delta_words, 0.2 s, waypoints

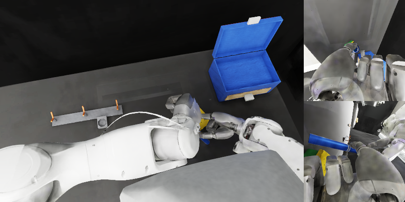R 152 765 212, -91 27 -31, 14 -52 -85, 20, tips -40 -81 196, -37 -107 195, -19 -77 100, 0 -79 94, 19 -84 81. L 89 687 248, -27 88 38, 58 -17 79, 24, tips -43 82 195, -40 111 195, -17 76 101, 2 78 95, 22 81 85. Camera 875, 0 92 39, 100 0 0

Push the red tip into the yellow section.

R close 20t500500500i500500500r500500500 L open 3t500501500i500499500r500500500l500500500
